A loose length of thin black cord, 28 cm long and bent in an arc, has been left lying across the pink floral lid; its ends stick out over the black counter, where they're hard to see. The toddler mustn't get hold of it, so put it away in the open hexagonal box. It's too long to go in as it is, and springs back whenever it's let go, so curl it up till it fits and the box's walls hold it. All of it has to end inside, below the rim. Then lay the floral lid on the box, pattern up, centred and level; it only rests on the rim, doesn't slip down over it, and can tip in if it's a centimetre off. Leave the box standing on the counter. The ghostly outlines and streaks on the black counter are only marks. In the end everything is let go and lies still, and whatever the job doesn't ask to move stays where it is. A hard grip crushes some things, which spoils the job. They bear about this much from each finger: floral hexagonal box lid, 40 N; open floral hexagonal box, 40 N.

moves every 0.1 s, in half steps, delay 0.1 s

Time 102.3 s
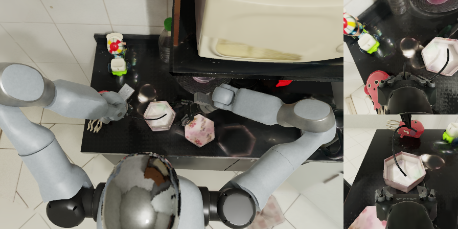C570 R509797355433574500501500600078e615686310 L459779362503592539578523442006e415630314

R498502500e493490507 L500510502e492514511
R498502500e491488509 L499510504e490516512
R498502502 L498512502
L498510502
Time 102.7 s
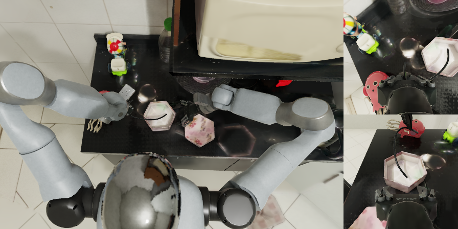C570 R509798354433574500501501600078e614686311 L459781363503592539578523442006e415632316

R498502502 L500510502
R498502500 L500510502
R498502500 L500510502
L500506502
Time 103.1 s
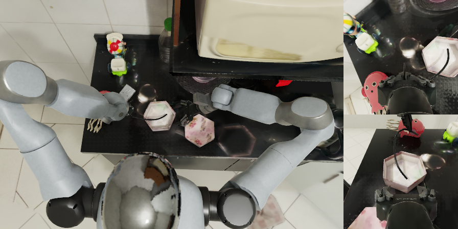C570 R509798355433574500501500600078e614686312 L460782363503592539578523442006e415633317

hold
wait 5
L507504503502502500495
L515506506504506497495
L523510505504510497495
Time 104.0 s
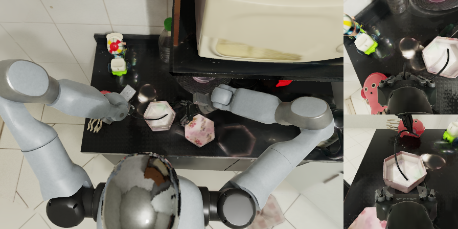C570 R509798355433574500501500600078e614686312 L461783365504591541577523441006e416635319

L525512506504510497495
L527512506504512497495e496520515
L521508505504510497495e490518512
L519508505501514496495
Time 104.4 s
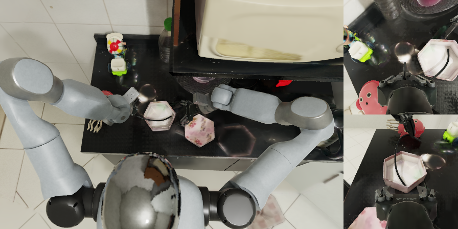C570 R509798355433574500501500600078e614686312 L466785366509590543572524435006e416637321

L526508508503524495495
L515506508502518498495
L515508504502522498495
L522508509501532496495
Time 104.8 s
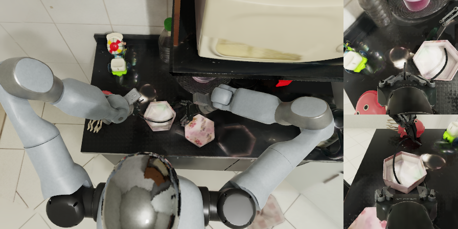C570 R509798355433574500501500600078e614686312 L472786367519588543560524424006e415639322

L521510505501532496495e486510502
L520504509503532495495
L523506503500534498495
L521504505500534500495
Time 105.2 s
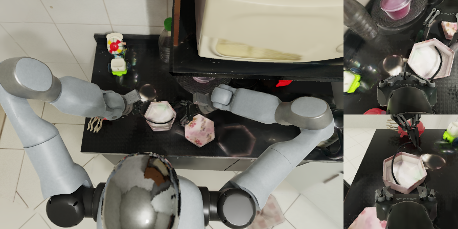C570 R509798355433574500501500600078e614686312 L477788368532587537539524411006e415640323

L523502505502534498495
L521504503502534498495
L520504501500534500495
L525502502500534500495
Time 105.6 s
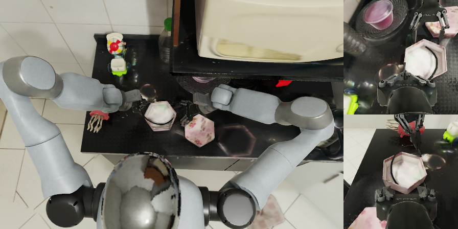C570 R509798355433574500501500600078e614686312 L483788368541587528514524404006e416641324

L524502500502534500495e499512508
L523504494502534500495e497514509
L516500496500518498495
L516500496500518500495
